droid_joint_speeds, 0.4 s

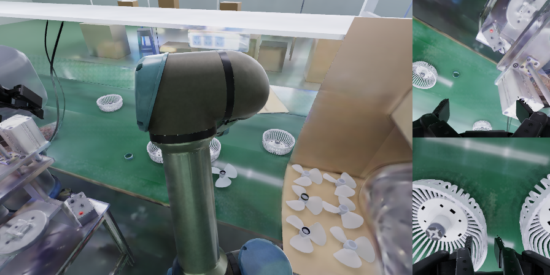R joints 90 -65 111 -155 -104 19, 625 -159 58, 31 -23 -92, 37 92 -10, 32. L joints 72 -126 111 -104 -82 -16, 382 286 429, 50 -1 -87, -1 100 -1, 88. Camera -135 -69 700, 77 -17 -62, -22 -97 0

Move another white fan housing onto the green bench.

[-0.09, -0.19, -0.03, 0.20, 0.03, -0.09, 0.64, 0.00, 0.00, 0.00, 0.00, 0.00, 0.00, 0.00]
